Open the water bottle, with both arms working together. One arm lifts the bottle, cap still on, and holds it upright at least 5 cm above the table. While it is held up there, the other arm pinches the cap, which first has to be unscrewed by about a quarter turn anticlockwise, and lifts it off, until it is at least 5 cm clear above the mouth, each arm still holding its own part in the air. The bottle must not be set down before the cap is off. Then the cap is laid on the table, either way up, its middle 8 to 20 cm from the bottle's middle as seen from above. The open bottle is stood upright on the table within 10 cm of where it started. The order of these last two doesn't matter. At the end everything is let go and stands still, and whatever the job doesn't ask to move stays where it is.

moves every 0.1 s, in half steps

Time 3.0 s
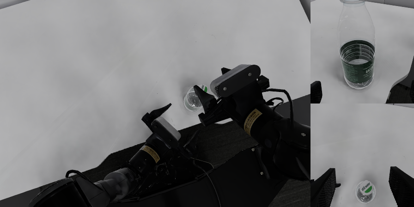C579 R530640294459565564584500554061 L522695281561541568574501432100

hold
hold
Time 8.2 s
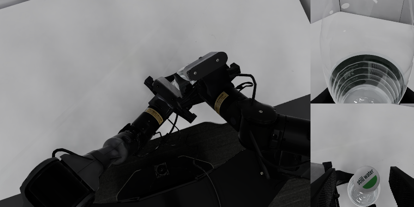C579 R521653305459565564584500554061 L524687306561535571576501435059

R495522515
R501516509
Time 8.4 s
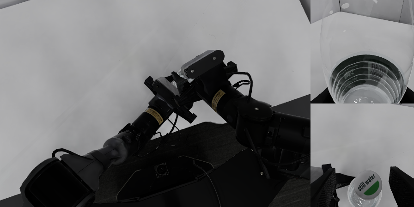C579 R520654306459565564584500555061 L524687306561535571576501434059

R505512506
R507510504499500497460
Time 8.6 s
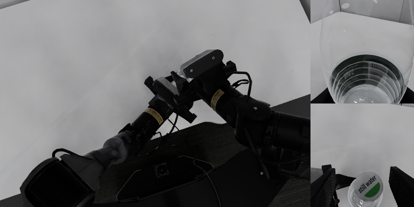C579 R519654306459565564584500555054 L524687306561535571576501434059

R508510502499500497460
R508510502499500497460
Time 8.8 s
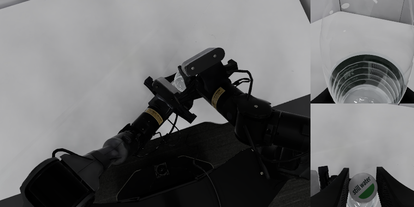C579 R520655307460565564585500553030 L523687306561535571576500435059

R503508497498500499470
R501508496498498499471
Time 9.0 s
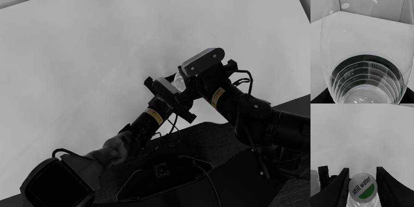C579 R520655307459565564584500554030 L523687306561535571576500435059

R501508496498498499471
R501506496498492499490 L502498501500506500490
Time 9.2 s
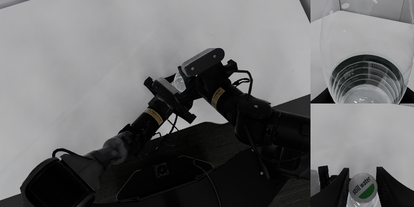C579 R520655307459565564584500554030 L523688306561535571576500435059

R501504496501486498490 L502496501500510500490
R499502496501472498490 L504496501501518498490
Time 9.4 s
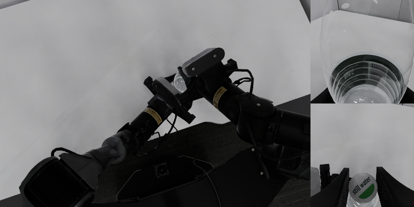C579 R520655307456565562582500558030 L523688306563535569574500432059

R499502496501462498490 L504494499501526498490
R499502496501458498490 L504494499502528501490
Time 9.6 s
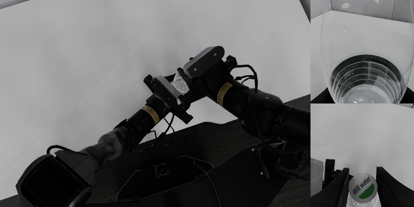C579 R520655306450565556575500566030 L523688305568536564569500428059

R501500496501462498490 L506494500502526501490
R501502496501466498490 L506492502503524499490
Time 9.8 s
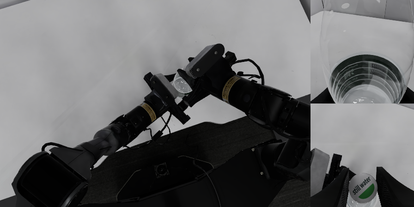C579 R519655306444565551567500574030 L523688305572536559564500423059

R501502496501470498490 L506492502501522498490
R502502494501470498490 L506492502501522498490
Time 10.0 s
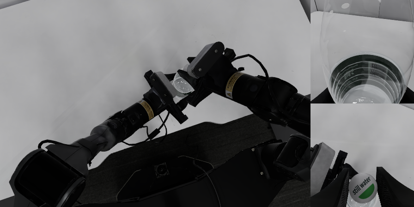C579 R519656306440565546560500580030 L523688305575536555559499419059

R502502494498470499490 L506490500501520496490
R502502492498466499490 L506490500503522497490
